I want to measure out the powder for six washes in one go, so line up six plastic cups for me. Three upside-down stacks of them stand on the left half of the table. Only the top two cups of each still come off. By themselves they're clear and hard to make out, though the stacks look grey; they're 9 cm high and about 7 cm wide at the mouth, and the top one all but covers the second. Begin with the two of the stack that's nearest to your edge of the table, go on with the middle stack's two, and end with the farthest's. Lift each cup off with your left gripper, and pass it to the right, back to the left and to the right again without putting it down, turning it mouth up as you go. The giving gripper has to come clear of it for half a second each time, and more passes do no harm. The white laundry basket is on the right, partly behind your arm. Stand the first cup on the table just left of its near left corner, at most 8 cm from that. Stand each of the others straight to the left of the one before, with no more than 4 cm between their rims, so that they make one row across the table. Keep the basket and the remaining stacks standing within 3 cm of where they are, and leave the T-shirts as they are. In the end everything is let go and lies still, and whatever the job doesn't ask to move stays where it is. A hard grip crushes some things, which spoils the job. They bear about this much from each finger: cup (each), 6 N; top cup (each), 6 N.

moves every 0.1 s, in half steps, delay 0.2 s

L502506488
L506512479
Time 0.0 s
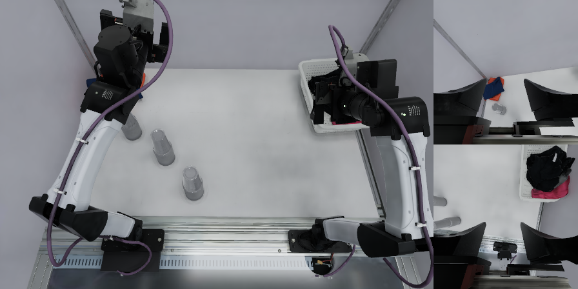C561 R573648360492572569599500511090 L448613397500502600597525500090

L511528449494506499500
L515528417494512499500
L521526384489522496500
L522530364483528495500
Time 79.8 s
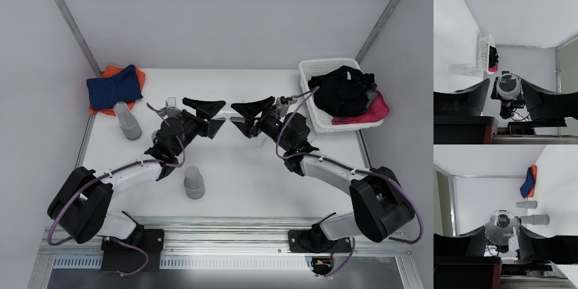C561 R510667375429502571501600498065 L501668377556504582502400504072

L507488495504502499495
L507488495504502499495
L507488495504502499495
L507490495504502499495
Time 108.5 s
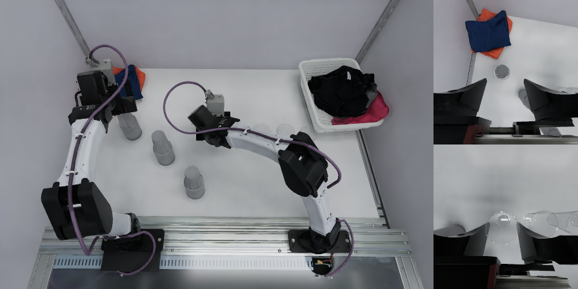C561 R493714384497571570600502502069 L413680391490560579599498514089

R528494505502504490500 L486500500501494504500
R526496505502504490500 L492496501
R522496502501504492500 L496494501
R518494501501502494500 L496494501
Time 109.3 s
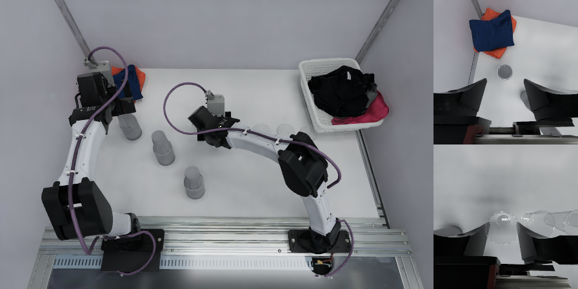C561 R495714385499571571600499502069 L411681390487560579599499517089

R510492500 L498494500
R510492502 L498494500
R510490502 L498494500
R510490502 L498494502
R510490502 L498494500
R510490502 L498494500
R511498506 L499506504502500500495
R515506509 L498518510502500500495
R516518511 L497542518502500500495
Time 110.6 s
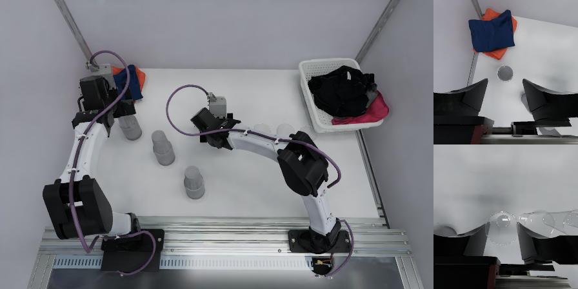C561 R498718385501571570600497501069 L411687392487559580599500517081

R499522508 L493570537502500500495
R499516506500500500514 L495542530504500501495
R499514506498500500513 L496522522506500501495
R499514504498500498510 L498506512504500501495
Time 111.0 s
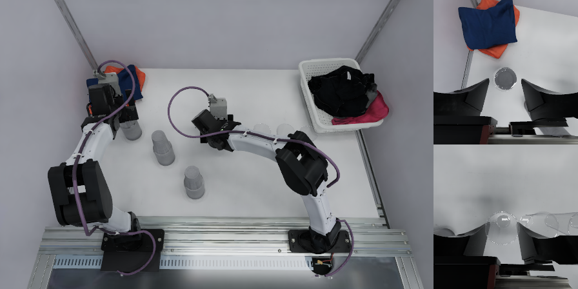C561 R497719386500570571600498501071 L410699396487561578599500517076

R499514504 L499504508502500500495
R499500504 L499508504500500500495
R499486504 L500510502498500500495
R500460502 L500510502498500500495
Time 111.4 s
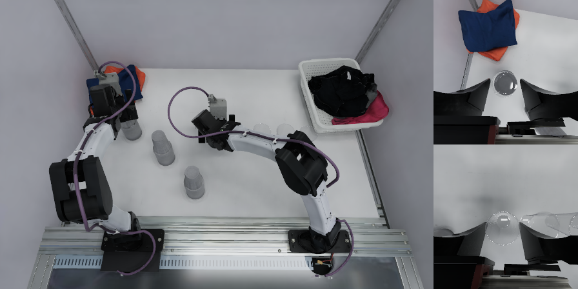C561 R497720386500570571600498501082 L410699397486558580599500517069

R498436502 L500512500498500500495
R497398504501502508500 L500512500498500500495
R500368502501502514500 L500512500498500500495
R506364499504504537507 L500512500496500499495
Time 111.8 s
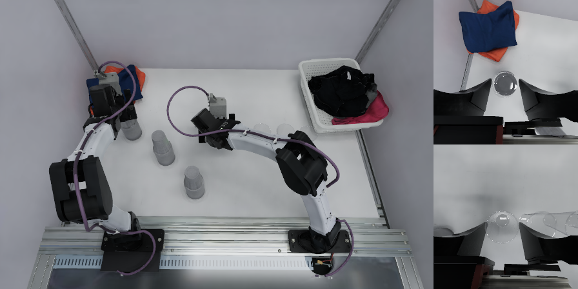C561 R497717386501571570600497501082 L410699398486558581599500517062

R511364498506504560507 L500512498496500499495
R514378499504506578505 L500512498496500499495
R514398499503504586500 L500512498496500499495
R504412501504502590500 L500512498496500499495
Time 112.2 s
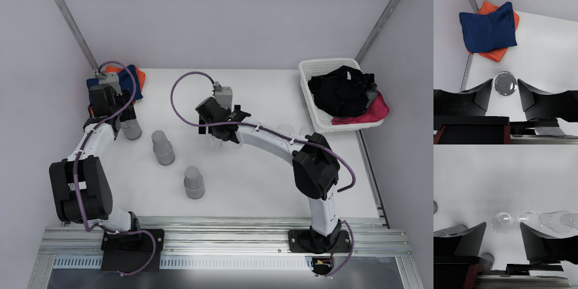C561 R501700385491569572599513499088 L410699398486558581599500517056

R496416499506500592500 L500512498496500499495
R494410499507498595500 L500512498496500499495
R496398501511498599500 L500512498496500499509
R500392502513498600500 L501498494
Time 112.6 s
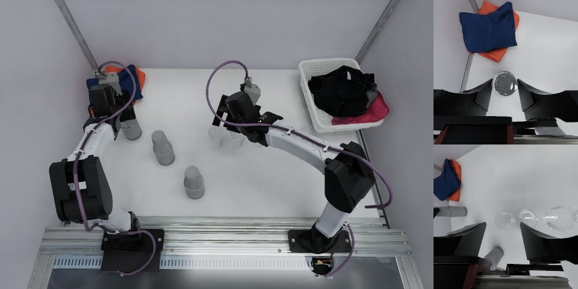C561 R507694385472563573588547494088 L410699398486558581599500517054

R504390501515498600500 L502484490
R508388501515496600500 L502460488
R510388500515494600500 L502436486
R516386499517494600500 L502406488
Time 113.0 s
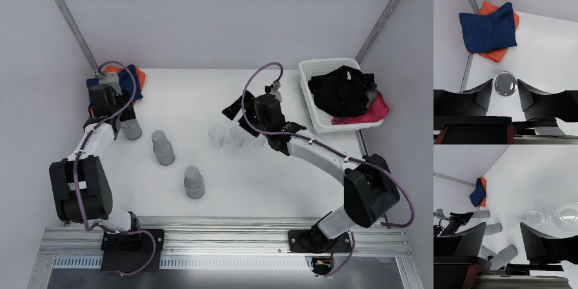C561 R513687385455546577563577490088 L410699398486558580599500517055

R519386493519494599500 L501378492
R526382488521492589500 L510348492506500499500
R533378488520492581500 L521330485507502497500
R521386487520490558500 L564352471507502475500
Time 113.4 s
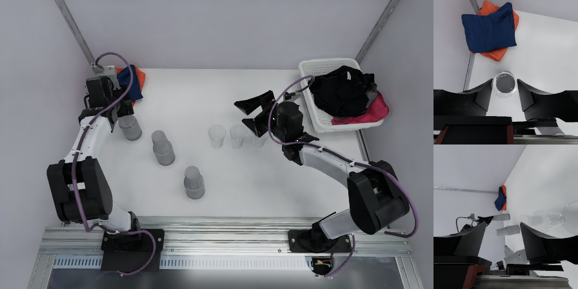C561 R519682387446525581527596489088 L410689398487561578599500517055

R505404485519488540500 L605384456506504452500
R489428482516486523500 L647434441504506430500
R487450481512486514500 L669460439503508415500
R489462484510488512500 L674468450506508408500
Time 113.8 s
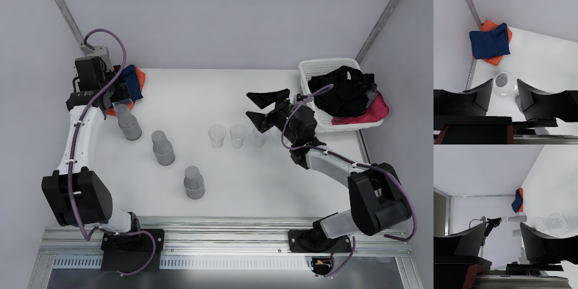C561 R523672388444509582506600494088 L418671396494559581598487517055

R491464484508490510500 L672476456505508403500
R491466484509490508500 L673472462509508402500
R492470486507490507500 L672460468514506401500
R492470486507490507500 L673448466518506402500
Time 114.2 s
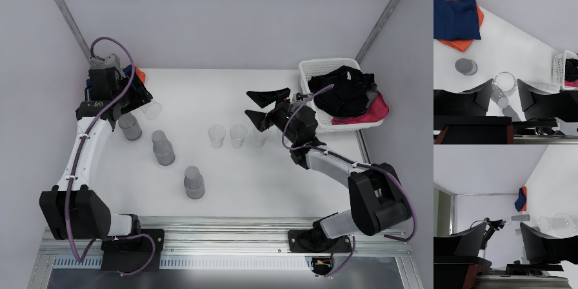C561 R523671388443507582504600495088 L441674390519557580585450515055

R492470486507490507500 L670432467522504400500
R490470486507490507500 L668424471524504399500
R492470486509492506500 L663420472524502399500
R492472486507492505500 L659416476523500396500
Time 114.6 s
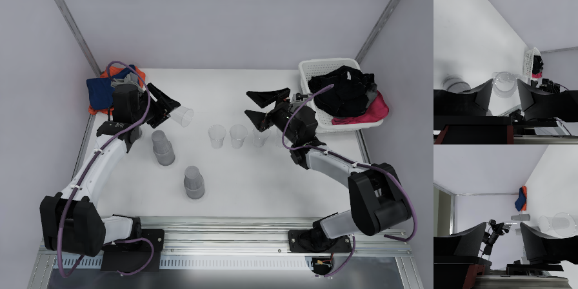C561 R523671387442507581504600494088 L466677383542543580558420513055

R494474489507494505500 L653412476525498397500
R496476491507494505500 L637412484522496412500
R496478491507494505500 L622420487519494428500
R496480491505494505500 L572418497517492448500
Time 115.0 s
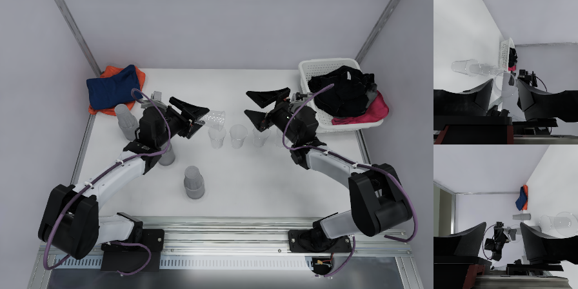C561 R522670387442506581503600495088 L493677377558521579523403508055

R496480491506494503500 L530420503517490462500
R496482491506494503500 L499432508513490474500
R496482491506494503500 L493448507509492481500
R496482491506494503500 L496462501506496487500
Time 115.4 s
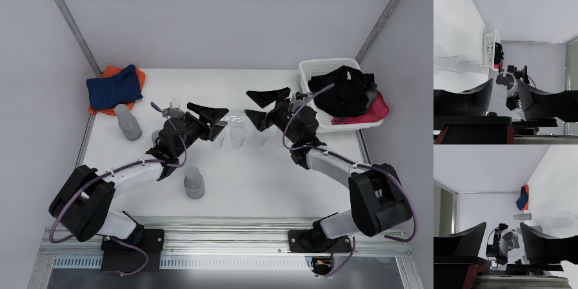C561 R522669387441505581503600496088 L503672376559507580506400504055

R496482491506496503500 L498468500506498489500
R496482491506496503500 L498470498506498491500
R495482493506496503500 L498472498506500491500
R497482493506496503500 L500474498503500492500
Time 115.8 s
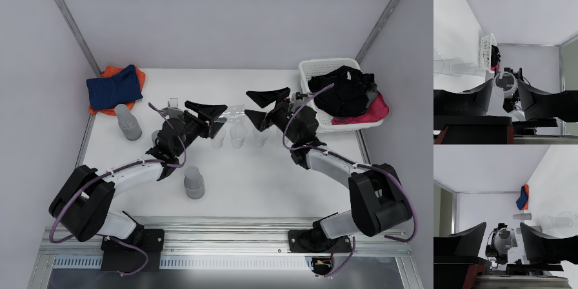C561 R522669387441505581503600496088 L502670377557505582504400503055

R499482494506496503500 L500474498503500492500
R497482493506496503500 L501476496503500492500
R497482493506496503500 L501476496503500492500
R495482493506496503500 L501476496503500492500
R497482493506496503500 L501476496503500492500
R497482493506496503500 L498476498503500492500
R497482493506496503500 L498476498503500492500
R497482493506496503500 L499476496503502492500
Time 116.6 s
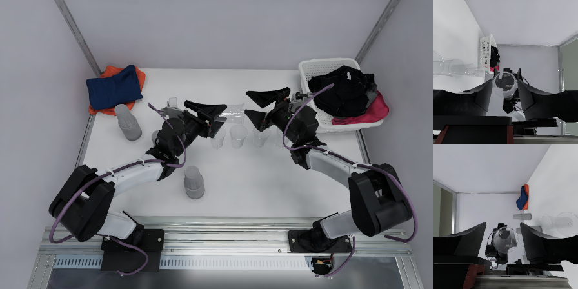C561 R522669387441505581503600496088 L502670377557505582504400503055

R497482493506496503500 L501476496503502492500
R485474481506492503500 L503464492506502489500
R475466471506490503500 L504450491507504485500
R457468458506484503500 L504452491507504485500
R440474449504480503500 L501454492506502487500
R438486450500478502500 L501454492508502489500
R441492455498478502500 L501456492508502489500
R440498451500474502495 L501470494505502493500
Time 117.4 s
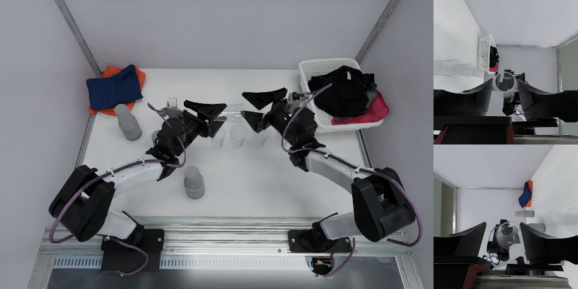C561 R518666383439503579502600498088 L501669377556504583502400503055

R438504446502474502495 L503482494505502497500
R448500452503474505495 L506482491
R456496460503478505495 L508484487502506498500
R472492475503484505495 L510484488503506496500
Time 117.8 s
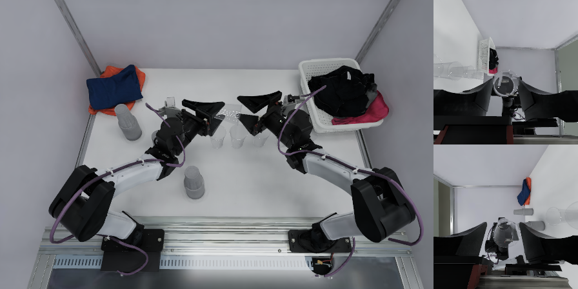C561 R513668379435505576503600497084 L500669379554503584502400502055

R486492489503490505495 L510484488503506496500
R488490490503490505495 L510484488502506498500
R488492490503490505495 L508486487502506498500
R488490490503492505495 L510486488502506498500
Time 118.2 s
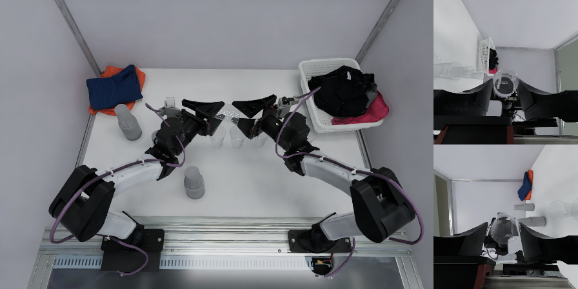C561 R511668377432505573503600497079 L500669379554503584502400502055

R487490492503492505495 L510488488502506498500
R487490492503492505495 L510488488502506498500
R487488492503492505495 L508488487500506498500
R487488492503492505495 L510490488500506498500
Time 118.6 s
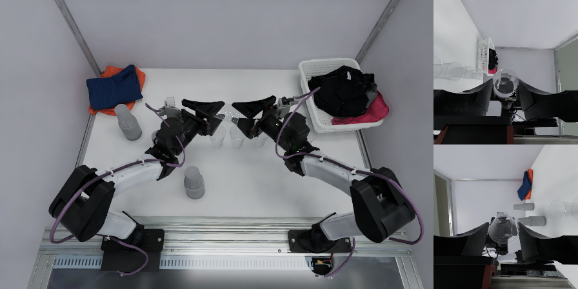C561 R511669377432505573503600497072 L500668379554502584501400501055

R487488492503492505495 L510490488500506498500
R487488492503492505495 L510492488500506500500
R487488492503492505495 L510494488500506500500
R487488492503492505495 L510494488498506500500
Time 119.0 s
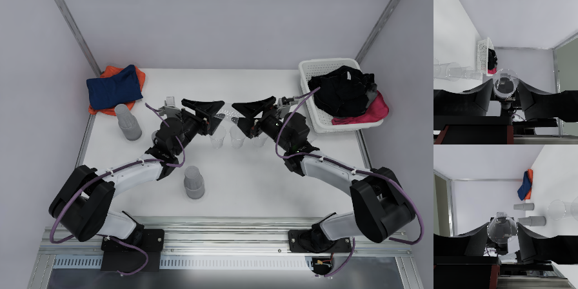C561 R511669377432505573503600496066 L500667379554501584501400501055

R491486494506494503495 L510494488498506500500
R491488494504494503495 L510494488498506500500
R491486494504494503495 L511494486498508500500
R491486494504494503509 L508494487500506500535
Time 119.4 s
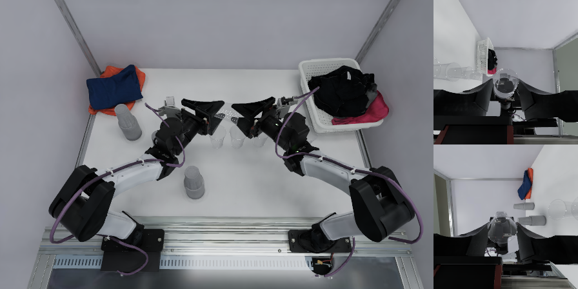C561 R511669377431505573503600496064 L500667379554501584501400501055

R491488494504494503500 L508494489498506500535
R493490495 L496494497500502500526
R494494499 L487492506500500500500
R496498501 L468492521500494500500
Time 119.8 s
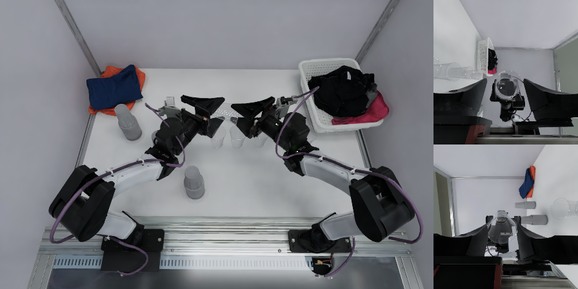C561 R510667376430503571501600498064 L500668379554502584501400501089

L454492530500488500500
L452490532500488498500
L459490525500490498500
L478488510502496498495
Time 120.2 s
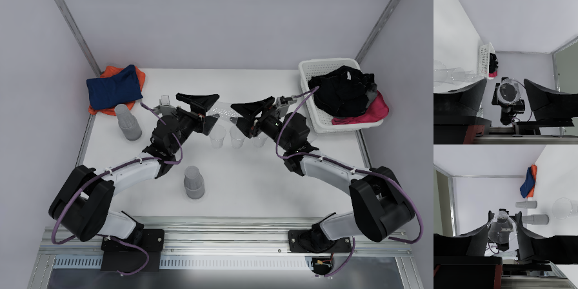C561 R510667375429502571501600498064 L495668383549502587501400502089

L494488499502502498495
L517488483500508498495
L533488473500512498495
R499498504 L550488460500518498495
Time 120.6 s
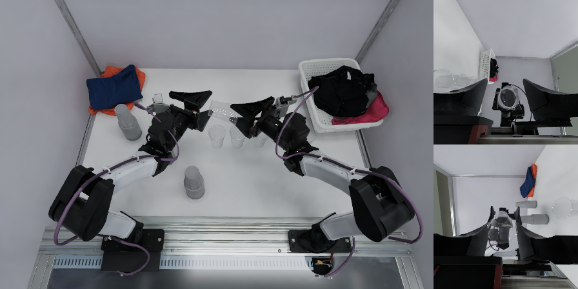C561 R509667375429502570501600498064 L490668386545502589501400502085

R501496504 L564488448502524498495
R500496502 L562488448502522498495
L553488453502520498495
L534488468502514498495
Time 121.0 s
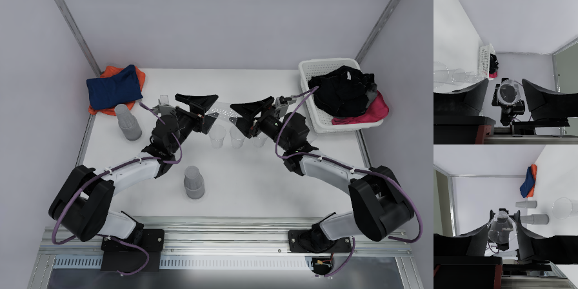C561 R509667375429502570501600498064 L496668382551502586502400502079

L520488479502510498495
L511488486500506498495
L510488488502506498495
R502496502 L510488488502506498495
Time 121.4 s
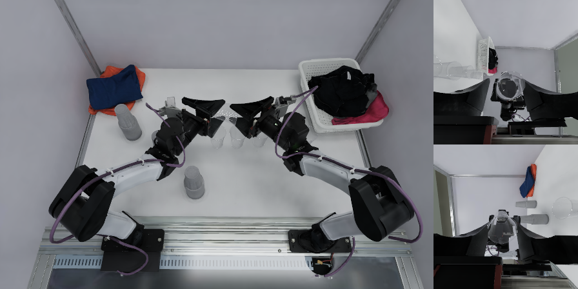C561 R509668375429503570502600497064 L501668378555502584501400502072

R502494502 L510488488502506498495
R502494500 L510488488502506498495
R502492500 L510488488502506498495
R502492500 L510488488500506498495
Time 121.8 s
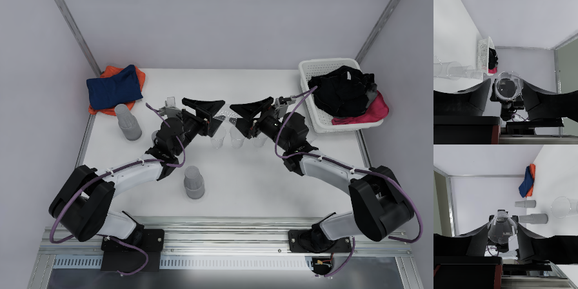C561 R509668375429504570502600497064 L501668378555502584501400502067

R502490500 L508490487500506498495
R502490500 L506490491500504498495
R502488500 L506490491500504500495
R502486500506502503500 L506490491500504500495
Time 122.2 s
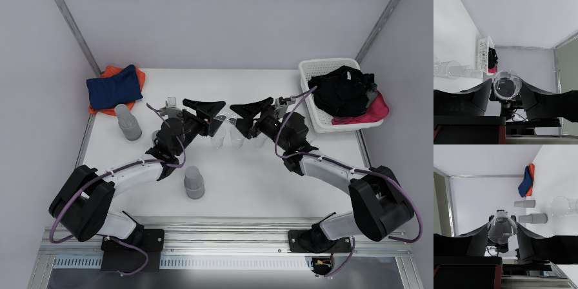C561 R509669375429505570503600496064 L501668378555502583501400502060

R502486500506502503500 L506492491500504500495
R502486500506500503500 L506492491500504500495
R502484500506502503500 L506492491500504500495
R502484500506502503500 L506492491500504500495
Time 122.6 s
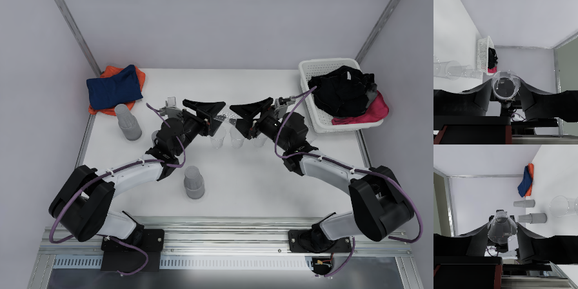C561 R509669375429505570503600495064 L501668378555502583501400501056

R502484502508502503500 L506492491500504500495
R505484505506502503525 L506492491500504500509
R509486508508504503525 L505492493
R520486516508508503519 L503492494
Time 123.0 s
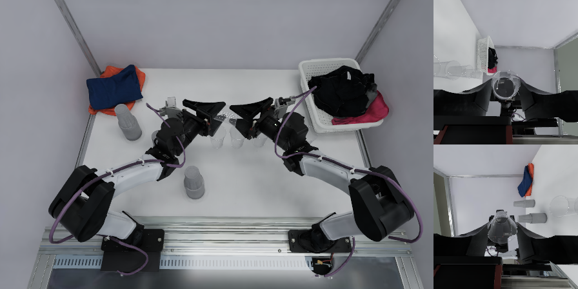C561 R509669375429505570503600495070 L501668377556502583501400502056

R532488524506510503500 L493488507
R552492540504516501500 L490484510505496497500
R566494550504522501500 L490482510505496495500
R567494548504522501500 L488482512505494495500
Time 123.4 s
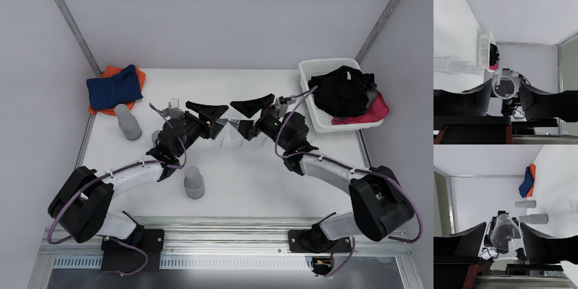C561 R511668377430504572502600497088 L503669375559505581503400504056

R558494539504518501500 L488482512505494495500
R538494525504512501500 L488482512505494495500
R522494514504508501500 L488482512505494495500
R498494498504500501500 L488482512505494495500
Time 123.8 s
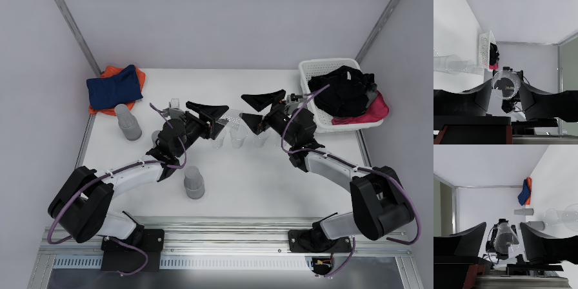C561 R519668383437504578502600496088 L503669375559505581503400504056

R482494487504494501500 L488482512505494495500
R462494473504488501495 L488482512505494495500
R445494458504482501495 L488482512505494495500
R445494458504482501495 L490482510505494495500
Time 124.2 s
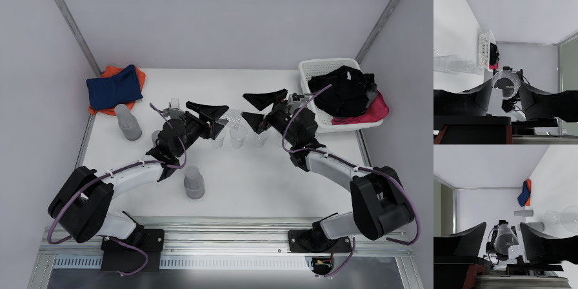C561 R518668382436504577502600496088 L503669375559505581503400504056

R456494464504486501495 L492484509505496497500
R477494482504494501495 L493486507505496497500
R491494492504498501495 L495490505
R500494500504500501495 L495490505
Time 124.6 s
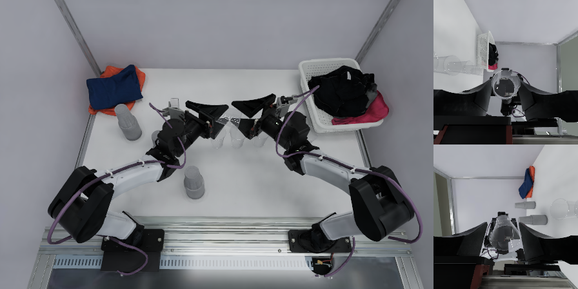C561 R509668375429504570502600497080 L503668375559503581502400503056

R504494503504502501495 L495490505
R504494503504502501495 L495492505
R504494503504502501495 L495494505
R504494503504502501495 L495494505
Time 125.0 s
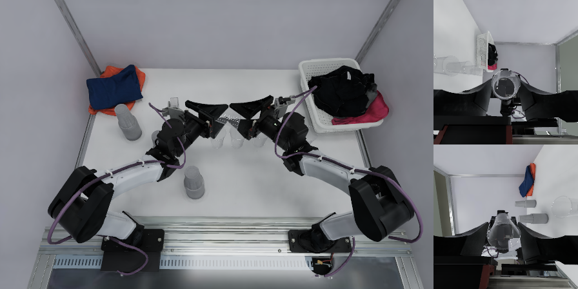C561 R509668375429504570502600497075 L503668375559502581501400502056

R504494503504502501495 L495494505
R504494503504502501495 L495496505
R504494503504502501495 L495496505
R504494501504502501495 L497498506
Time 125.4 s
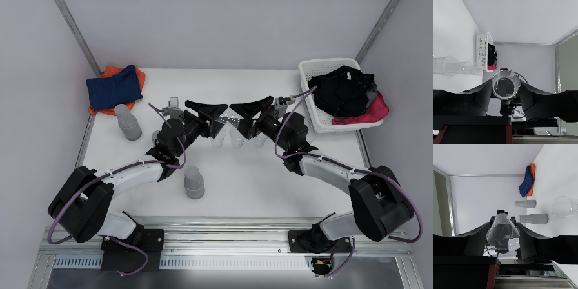C561 R509668375429504570502600497068 L503667375559501581501400501056

R504496501502500500495 L497500504
R504496501502500500495 L497504504
R502498500502500500495 L497504504
R502498500502500500495 L497504504
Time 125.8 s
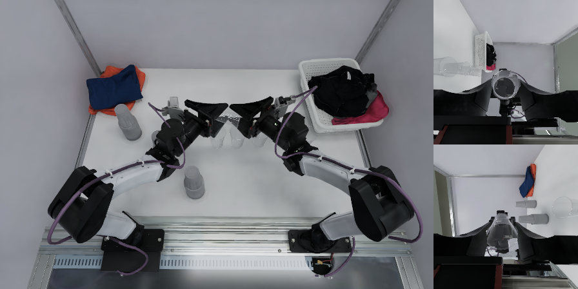C561 R509668375429503570502600497063 L503666375559500581500400500056

R504498501502500500495 L497506504
R502496500502500500509 L495504507498496502534
L490506510498496502534
L478506520498492502525
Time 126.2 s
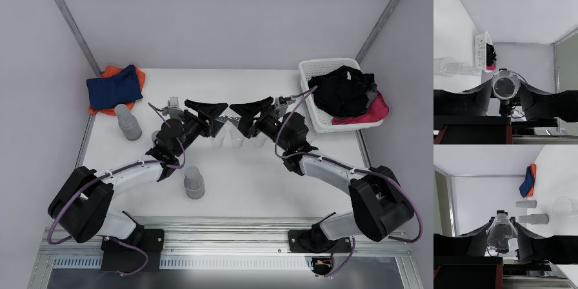C561 R509667375429503570501600498063 L503666376559500581500400500065

L469506527498488502500
L443502533498492502500
L423500535497494504500
R492506501500500498500 L394496526494496523500
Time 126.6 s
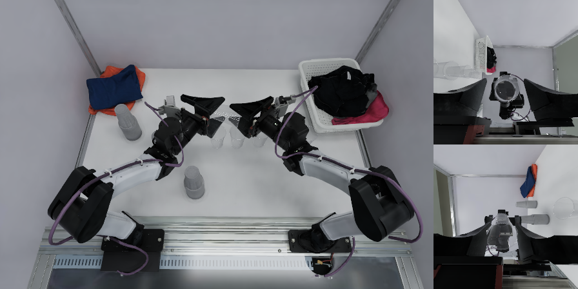C561 R509667375429502570501600498063 L498666379554500584500400500089

R480512498501500494500 L385496506490500543500
R462520499502500480500 L389500484486504565500
R443530498502498466500 L394500477484508578500
R433542498504496446500 L399522472476508589500
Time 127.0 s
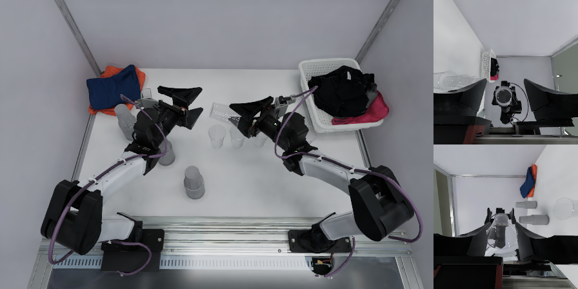C561 R507667375429502570503600499063 L477660385546505589511401499089

R433560500502496429500 L396548469467506596500
R435584503499498416500 L393566465460504597500
R438600503498500408500 L387566460460502597500
R447616503497500404500 L382558457462502597500
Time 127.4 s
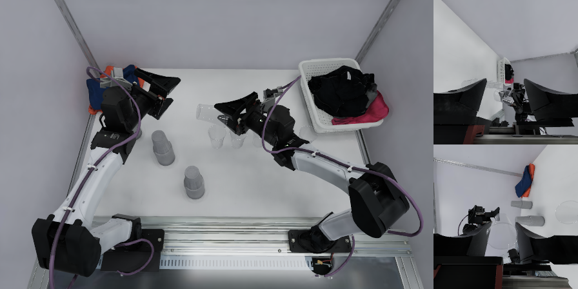C561 R495666375428513569525597507063 L459653384536523590548412503089

R455622502496500400500 L378550458465500595500
R465624504498500400500 L373550463465498595500
R471622505498500400500 L368550468463496595500
R481624505500500400500 L364546468463494595500
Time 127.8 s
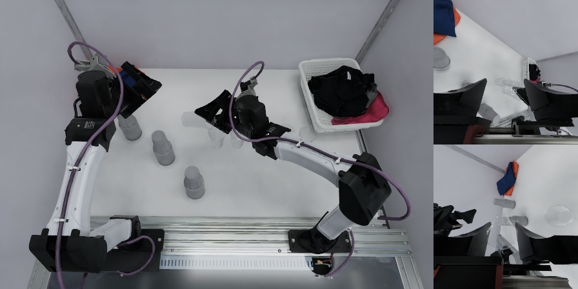C561 R483675377437537568559580511063 L442650380519542589580440511089

R489624506500500400500 L361536469465494595500
R499622508502500399500 L361528469469496580500
R504618509502500399500 L365520472472498566500
R514618511504500397500 L404520479478500545500
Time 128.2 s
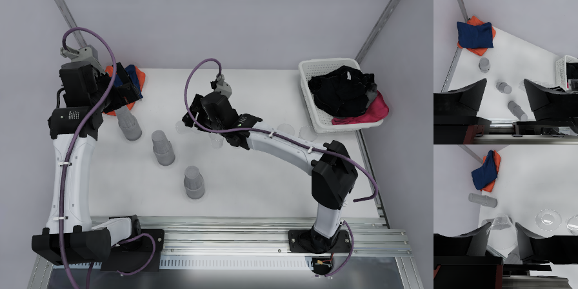C561 R475687380455557569585550515063 L423651376495553585596479519089

R522620512505498395500 L449522489481504527500
R530628515501500417500 L487526496483506513500
R533630520499502439500 L498524500487506506500
R539598509495502459500 L500522500487504502500
